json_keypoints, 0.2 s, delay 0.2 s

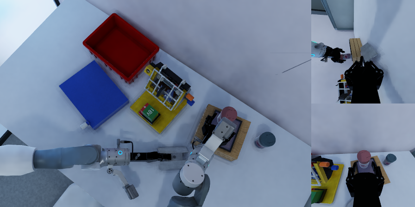R 676 -194 140, 87 1 -50, 1 -100 0, 61. L 493 -117 44, 60 -75 -28, -18 22 -96, 6. Camera 383 -143 1030, 23 17 -96, 60 -80 0
{"right": {"points": [571.4, -195.3, 199.3, 675.2, -154.1, 139.6, 675.9, -234.9, 139.6]}, "left": {"points": [421.3, -26.6, 77.5, 490.9, -113.8, 31.4, 495.4, -119.4, 55.9]}}

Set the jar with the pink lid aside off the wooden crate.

{"right": {"points": [589.4, -195.7, 190.1, 693.1, -154.0, 130.3, 693.7, -235.9, 130.4]}, "left": {"points": [421.3, -26.2, 111.5, 491.6, -114.2, 68.9, 495.1, -118.5, 88.1]}}
